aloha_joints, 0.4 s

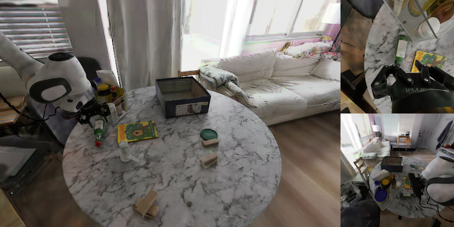R joints 39 15 -25 -139 31 165 105, 534 110 85, 22 10 -97, 86 -49 14, 67. Camera 217 -514 573, 67 47 -57, 57 -82 1
[0.682, 0.255, -0.429, -2.421, 0.544, 2.887, 1.829, 0.75]

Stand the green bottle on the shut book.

[0.462, 0.229, -0.192, -2.408, 1.080, 2.877, 1.438, 0.81]
